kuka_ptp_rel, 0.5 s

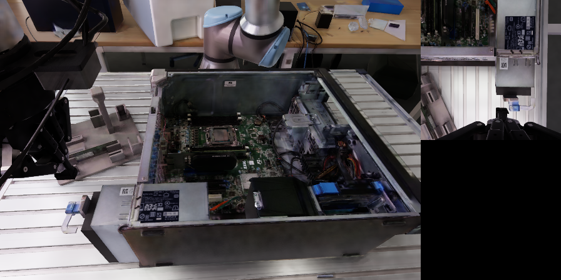R joints 52 -72 86 -104 -89 52, 563 -273 199, 0 1 -100, 100 0 0, 0. Camera 766 -94 464, -69 6 -72, 6 100 3

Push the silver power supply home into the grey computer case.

PTP_REL {A1 -0.40, A2 3.21, A3 -3.22, A4 0.10, A5 -0.02, A6 -0.41}
